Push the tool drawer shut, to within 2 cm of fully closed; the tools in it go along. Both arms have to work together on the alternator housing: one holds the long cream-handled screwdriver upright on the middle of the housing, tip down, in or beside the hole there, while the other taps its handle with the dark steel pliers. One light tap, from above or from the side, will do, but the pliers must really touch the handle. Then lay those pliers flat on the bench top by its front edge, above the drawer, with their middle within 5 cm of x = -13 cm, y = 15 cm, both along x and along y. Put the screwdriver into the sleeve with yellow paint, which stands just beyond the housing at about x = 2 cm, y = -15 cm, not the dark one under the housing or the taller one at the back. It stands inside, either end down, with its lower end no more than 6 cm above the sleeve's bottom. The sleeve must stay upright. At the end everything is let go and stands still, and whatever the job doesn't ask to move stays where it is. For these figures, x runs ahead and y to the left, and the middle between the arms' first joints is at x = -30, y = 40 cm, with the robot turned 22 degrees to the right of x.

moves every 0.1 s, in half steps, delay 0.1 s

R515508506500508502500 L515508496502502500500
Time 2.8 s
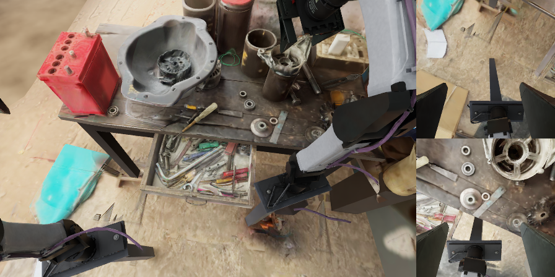C562 R553599373486588545595500530087 L378598318484587546594500533087

R529518509498516502500 L529518493
R550528518498526504495 L550526485506504501494
R564532521497534506495 L567524479512506503494
R570534522497538506494 L573524474512506503492
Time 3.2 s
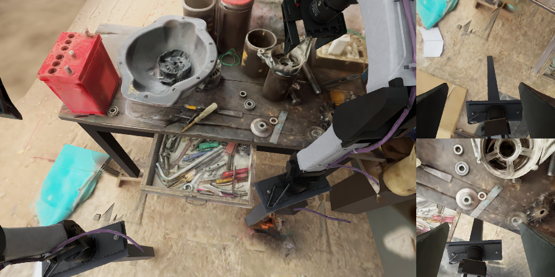C562 R559603375489590543597501523084 L383604318487588546595498530083

R568534521497540508500 L573526476512504503500
R568536523497540508495 L569532477510502503494
R570540526495542510500 L567536477510500501500
R570544526495542510494 L565534477510500501494
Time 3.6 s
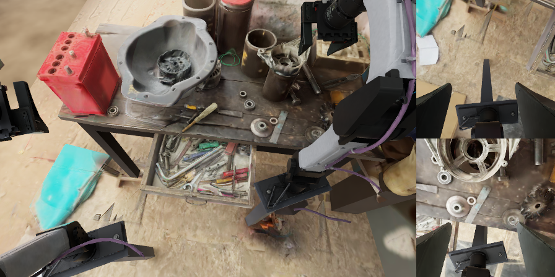C562 R569608378496590543600502505079 L395609314490586551597498523076

R570544526495542508500 L563534479510498501495
R570542526495542508495 L562534481510498503493
R572542526495544508500 L560536480510496503500
R576544524495544508495 L558534480512494501494
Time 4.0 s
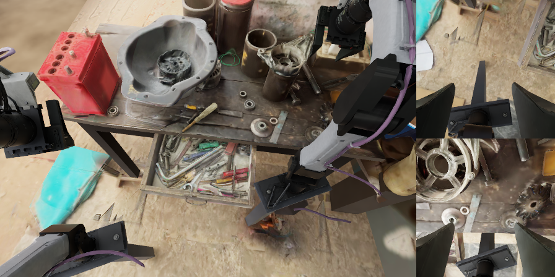C562 R582616382502591541598506481072 L410617310494584554599498515067

R576546522495546506500 L556534482512494501500
R576546524493546505495 L556534484512492501494
R574546524493546505500 L556534486512492501500
R575546528495546506500 L556534488514490502493
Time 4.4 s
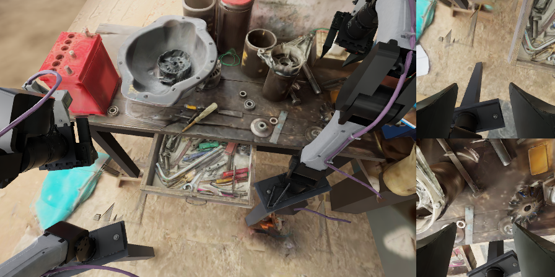C562 R594624386507593536592509461066 L422625306496583556600498509060

R577540532498546502500 L556532488516490500495
R575536536500546502500 L555532490516490500494
R576534542502546500500 L555532492516490498500
R574534544502546500495 L557534494516490498494
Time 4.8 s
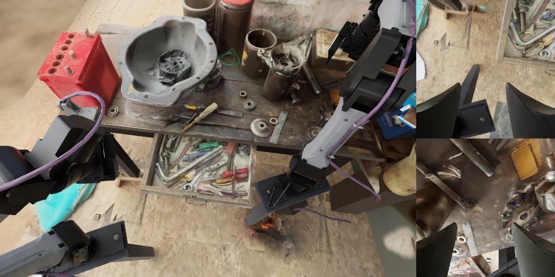C562 R604634389510595528581509442066 L434632302498581559600499504053

R574534544502546500495 L557536494516492498495
R571536546502544498500 L559536492514492500493
R573538546502544498500 L561536493514494500500
R571540546500544498500 L563534495516494498494
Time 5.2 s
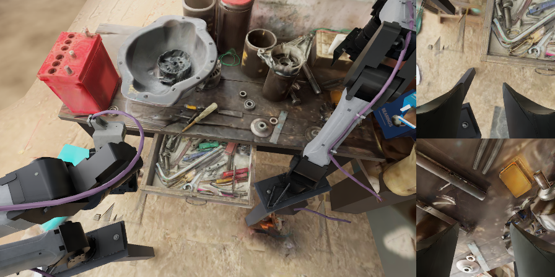C562 R613643395513597523568508427061 L445639299500578562600500501045

R571542546500546498500 L563534493516496498500
R571544546500546498500 L561536493516496498494
R572544544500546498500 L563536493514498498500
R572544542500546498500 L563536493514498498493
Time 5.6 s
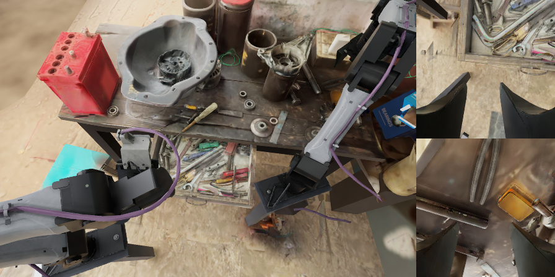C562 R622653401515597517552507415061 L457646296502576565600499498038

R570546540498546500500 L563536491514500498495
R552528526500534498500 L565536491514500498494
R536510516502524496500 L565534491514502498500
R523490509505514494500 L569532491514502498494
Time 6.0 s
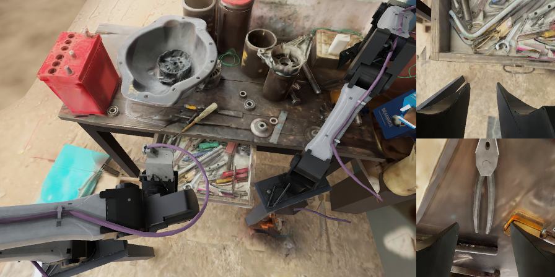C562 R629661406515598511536505407061 L469655293504573568600500495030

R521484508505510492500 L575526492517504496495
R519488506503508494500 L583522493517504494493
R519488506503508494500 L587516493515504492500
R516494504503506494500 L585520493515504492495
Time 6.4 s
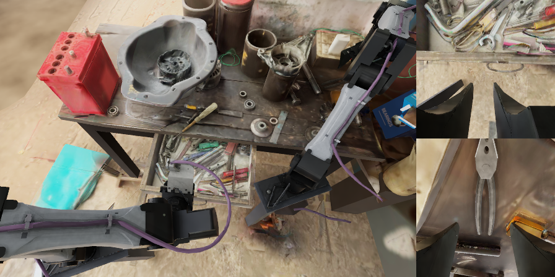C562 R630660407517598512533506406061 L479664290505571570599503490022

R510502499 L583526493515504492500
R504506496 L577536494513502493500
R502506498 L571544496513502493500
R500506500 L561550499511500493500
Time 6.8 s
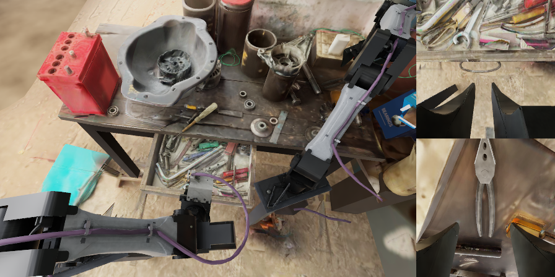C562 R631659407519597512531506405061 L489672288507569572599503487019

R498506498 L550556499509500493500
R498506498 L546558503509500493500
R498506498 L544562507509500495500
R496506498 L539546528509498495500
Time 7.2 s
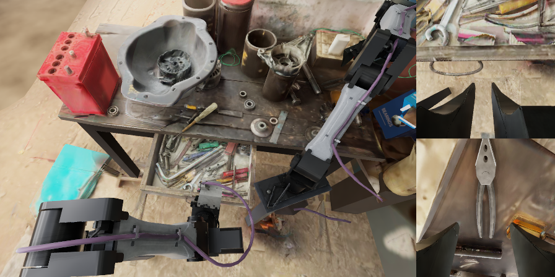C562 R632659407520597513531506405061 L495685287509568573599502486019

R498504498 L537530552507498495500
R498504498 L534504574508500497500
L528494592510500501500
L524492593510504503500
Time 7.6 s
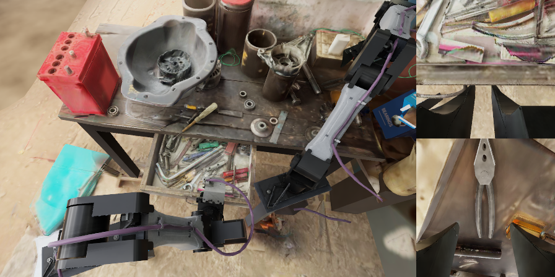C562 R631660407519597512531506405061 L499692292510567574599498488019

L522488609516500502500
L517480625520496502500
L514476628522494502500
L514476626522496504500
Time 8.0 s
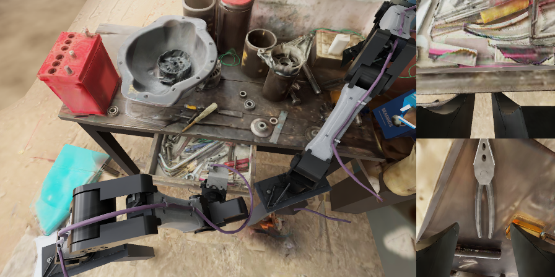C562 R631660407519597512531506405061 L503693304513567573599497485019

L515476622521496506500
L515476620521498506500
L515476618522496504500
L510476592518496504500
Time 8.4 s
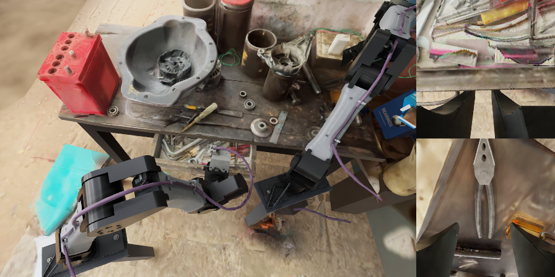C562 R631660407519597512531506405061 L505694319513564576599498485019

L511476586516496502500
L512478578514498502500
L514484572512498501500
L513482564510496499500
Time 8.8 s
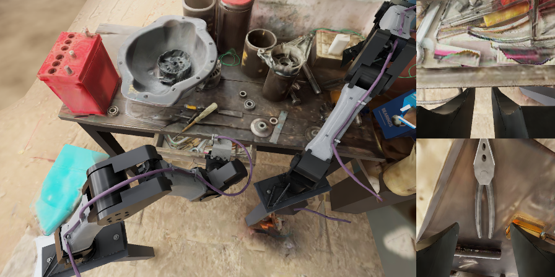C562 R631660407519597512531506405061 L505693329512561579599500484019

L512482560510496499500
L512482556508496497500
L512482554508496497500
L512482554508496497500
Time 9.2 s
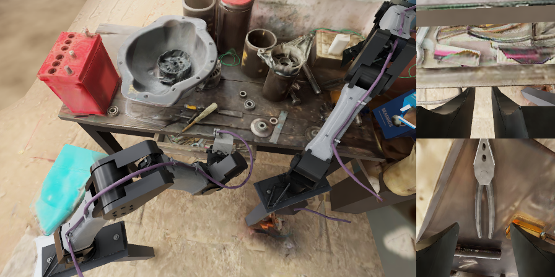C562 R631660407519597512531506405061 L506693333512560579599501484019

L513482552508496497500
L511482551508494497500
L511482549508494497500
L511482547509494495500
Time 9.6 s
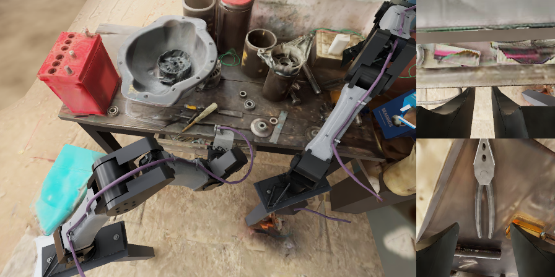C562 R631660407519597512531506405061 L506693337512560579599502484019

L510482541509496495500
L508482535506496497500
L509482531506496497500
L509482531508496497500
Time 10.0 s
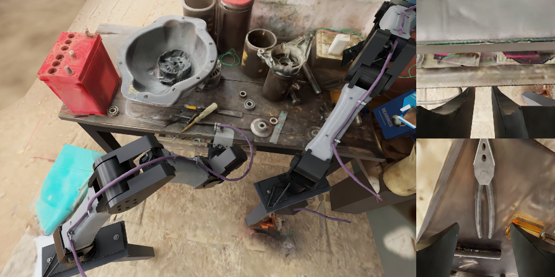C562 R631660407519597512531506405061 L507693338512560579599501484019

L509482531508496497500
L509482531508494497500
L507482529507494495500
L506482523507494495500
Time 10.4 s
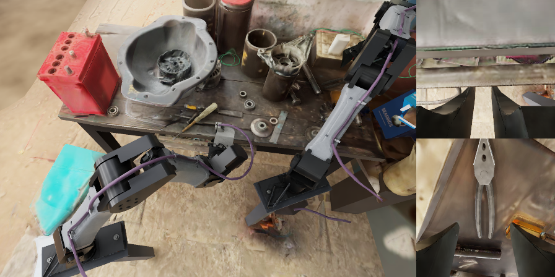C562 R631660407519597512531506405061 L507693340512560579599502484019

L504482515506496497500
L503488508
L502492502
L502492502
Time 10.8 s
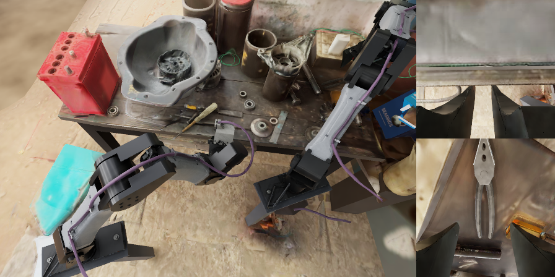C562 R631660407519597512531506405061 L508692342512558580599500485019

L502492504
L502492502
L502492502
L502492502
L502492502
L502494502
L502494502
L502494502
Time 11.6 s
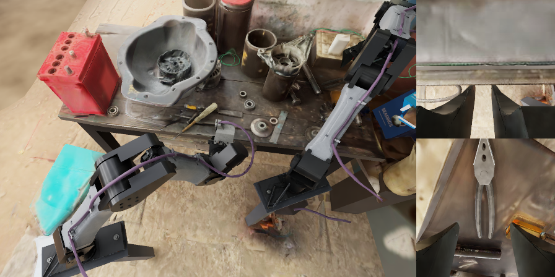C562 R631660407519597512531506405061 L508692342511558581599501486019

L502496502
L502496502
L502496502
L502496502
L502496502
L502496502
L502496502
L502496502
R496512502493498505493 L501492492502504498500
R494526503487498509493 L498488480506508501500
R493544507487498509492 L494482463510514501500
R495552513489496507500 L484478448510520505500
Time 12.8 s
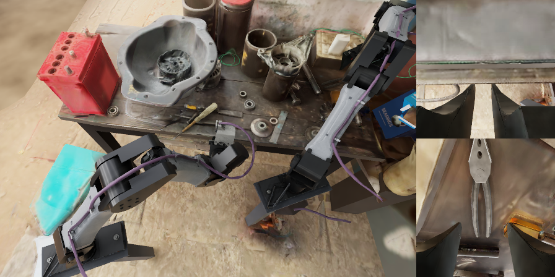C562 R631663406516599507531502405054 L509691342512555583599500485019

R495542511496496504500 L464468442509526511500
R497532514 L446470440508532517500
R495528510 L430478444508538523505
R490532501 L421490449505542529505
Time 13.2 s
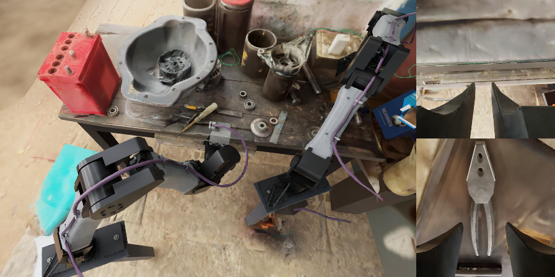C562 R631671407514599504531500405051 L506681341518543588598497481019

R490514503 L441512451497538528500
R490512503 L440510461497540528500
R490514503 L438504463499544524500
R490514501 L446510462495540524500
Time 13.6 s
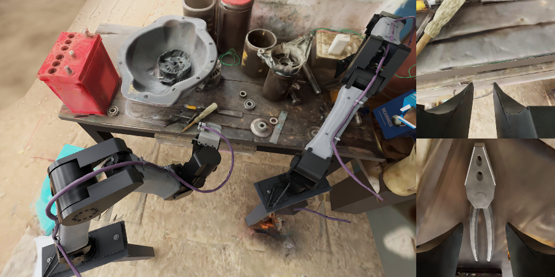C562 R631673407514599505532500405051 L498672340525535590596504472023

R490514501 L452510463497542524505
R490514501 L454510459500546522505
R490514501498498502460 L448512460501548524505
R490514501496498502460 L452514463501548524500
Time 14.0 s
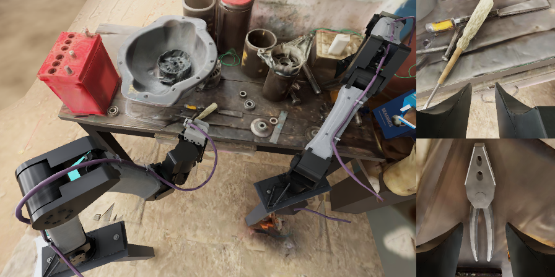C562 R631673407514599505532500405043 L487664342532528590592511464028

R490514503496498502465 L459520465501552524500
R490514503498498502467 L464524464503554525500
R492514499498500502466 L468528464506556523500
R492512499498500502466 L476532461506560523500
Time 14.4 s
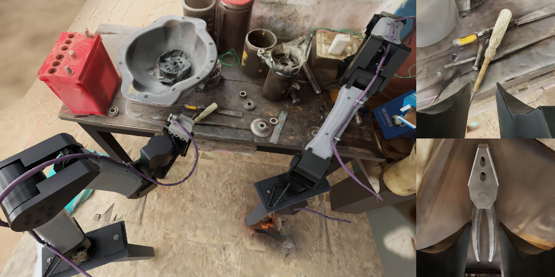C562 R632673407514599505532500405034 L479659346539522589588518457029

R490498497 L478534459503560525500
R490482495 L482534458503562525500
R489462493500500500490 L489530455504560521500
R489446495 L497530449504558519500
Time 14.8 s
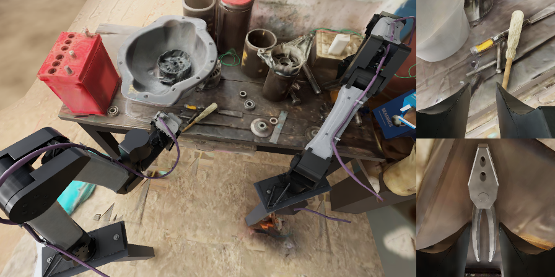C562 R632673407514599505532500405034 L470657351551516585579530447029

R487434493 L504534444500554516500
R494434501506500497490 L515540437495548513500
R499424512513500493490 L519546434489540511500
R500418514515500492490 L521548432487534509500
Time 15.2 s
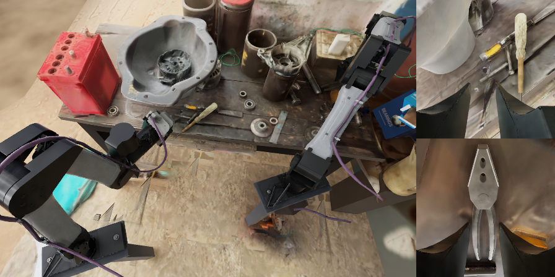C562 R629672404511599500532496405034 L467654353560513579571538440029

R500412514515500492490 L519548434485528508500
R500406514515500492490 L515550437485526508500
R500400514517500490490 L513550437483524506500
R506396521519500488490 L514542445485522504500
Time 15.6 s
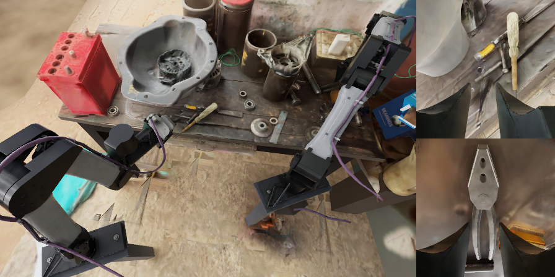C562 R628672402510600498532495405034 L468656351563514576567539437029

R506392523522500486490 L514526461490518503500
R507392525522500486490 L515514475494512501500
R509394527524500486490 L510504485498508500500
R509394527524500484490 L505500492
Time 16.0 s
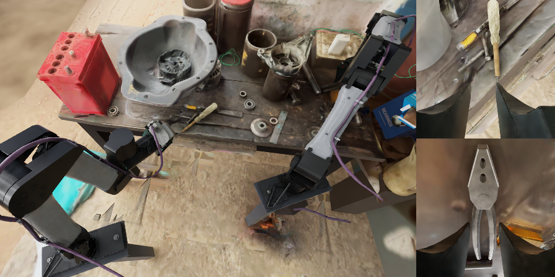C562 R628671402509600497532494406034 L469660346568520571562536430029

R507398527524500486490 L502498496
R507400525522500486490 L502496500
R507400525522500486490 L500496500
R507406525522500486490
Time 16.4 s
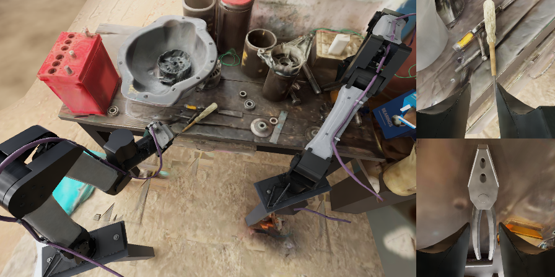C562 R628669402510599498532495405034 L469660345569520570561536429029

R506422519517500488490
R503450510511500493490
R502480502
R500504496
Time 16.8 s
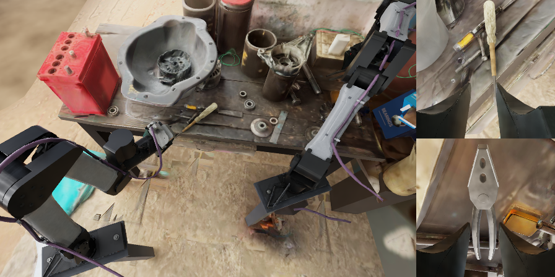C562 R629657406516598508532502405034 L469660345569520570561536429029

R500512496
R498510496
R500510496
R500510496
R500510496
R500510496
R500510498
R500510496
R500510498
R489500487 L509508509
R476490479498498502490 L518516516
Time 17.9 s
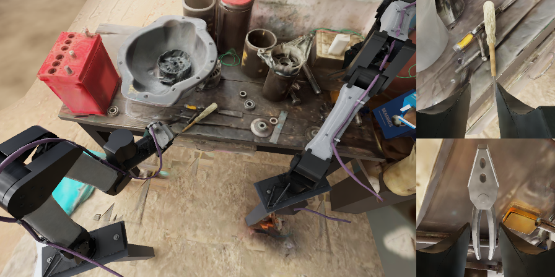C562 R629657405515599507532502405034 L469660345569519570561536429029

R459472465 L529530527
R449440466506496497490 L538544540
R439426465511494493490 L535544544
R435432465511494493490 L532542540
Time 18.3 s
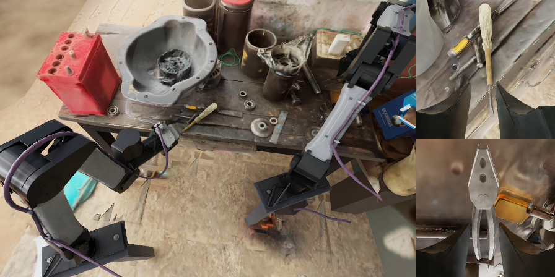C562 R622658398512599502533498406034 L474663348570519569560537429029

R434456459507494495490 L524540535
R433474452504496496490 L523538533
R433484450502496498490 L516528524
R433482450502496498490 L510520517
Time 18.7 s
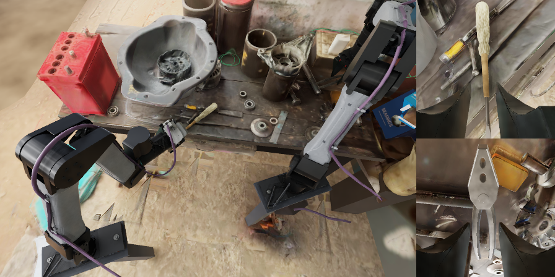C562 R611652390513599505537499407034 L477668352570519569560537429029

R434480455504496496490 L507518513498496500483
R436482455506496497490 L507522513498496500483
R435484453504496496490 L505524511496498500490
R435486451504496496490 L505522511
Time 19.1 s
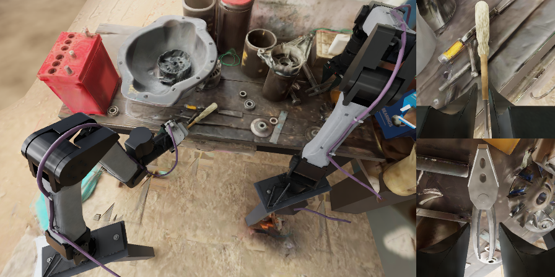C562 R600650381512599505540500408034 L478669352569519570561537430013

R435490453502496496490 L505516513498498500487
R434492455502496496490 L505516513498498500487
R436494457 L505516511498498500495
R436496455502498496490 L505516511496498500495
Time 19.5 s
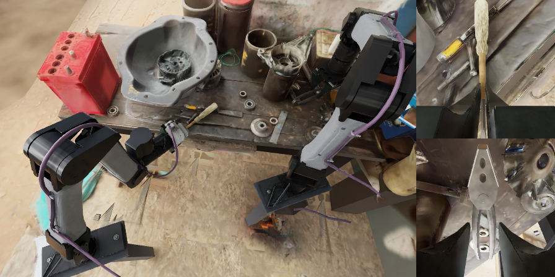C562 R588649372512599506543500410034 L478669352569519570561537430005

R434498457502498496490 L501516508496498500496
R432500456 L500514504
R430502458500500496490 L493506493
R430506460498500496490 L485498486
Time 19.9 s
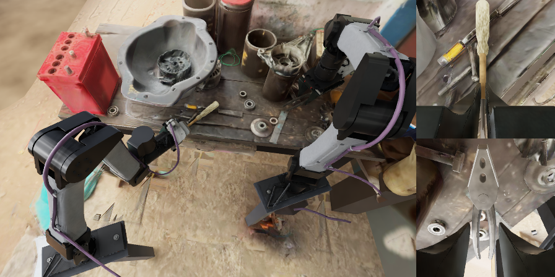C562 R575648366512599508547501412034 L479669354569517570561537431005

R430508462 L473482473
R431510464498502496490 L462466460
R431512466498502496490 L451458448
R429514470 L448450446
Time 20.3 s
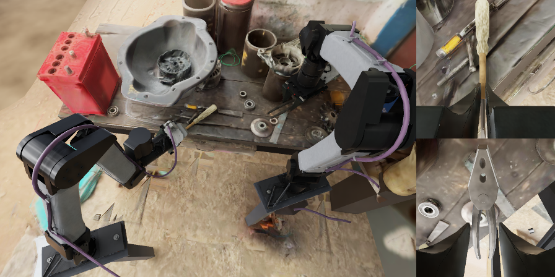C562 R564649361512599508550501414034 L477669351569521570561536429005

R428518476500504496490 L461452468506500497496
R428520480500506496490 L479456486509502495496
R427520484500506496490 L494466495509504495496
R427522486500506496490 L495472493506504497496
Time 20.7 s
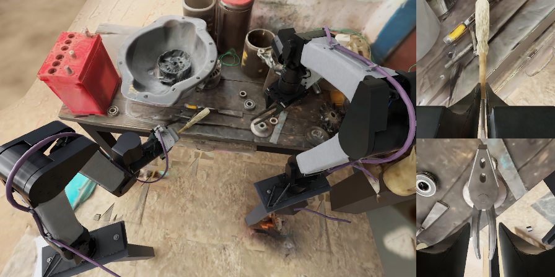C562 R548651356511599508554501416034 L471666345567523571562535430005

R429528488498506496490 L496470496506504497496
R429534488497506494490 L496470496506504497496
R428540492497506494490 L498472498508504497496
R428540496498506496490 L498484498
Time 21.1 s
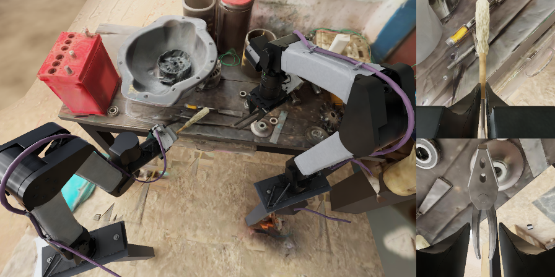C562 R535654353511599507556500417034 L470664344568521570562535430005

R432546501500506496490 L498494498
R431550503502506496490 L500496500
R441560502502506496490 L500494502
R452570501500506496490
